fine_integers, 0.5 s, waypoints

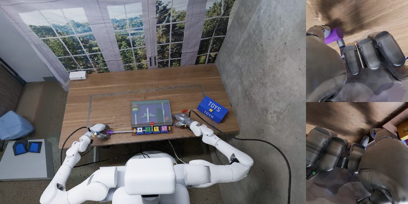R 471 -177 22, -3 37 -93, -100 -6 0, 11, tips -40 -157 238, -38 -173 237, -15 -141 140, 8 -146 132, 23 -149 128. L 380 345 30, 3 -25 -97, 99 11 0, 19, tips -59 147 229, -60 174 230, -27 144 136, -6 144 133, 13 147 129. Camera -112 -8 1353, 51 0 -86, 0 -100 0
47077,-17706,2222,-20832,19534,4021,1083,-3975,-15658,23754,-3818,-17331,23714,-1458,-14061,13992,829,-14585,13196,2313,-14914,12830,37954,34488,3010,19676,21874,-2489,1885,-5913,14692,22918,-6017,17431,23013,-2727,14390,13620,-550,14353,13348,1325,14668,12899

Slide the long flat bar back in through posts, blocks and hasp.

47064,-17702,2230,-20823,19534,4017,1041,-3978,-15655,23755,-3819,-17335,23716,-1458,-14061,13991,827,-14589,13192,2313,-14915,12829,38599,23355,3092,19741,21775,-2540,1527,-5927,14668,22930,-5999,17385,22998,-2726,14388,13622,-553,14361,13338,1324,14675,12892
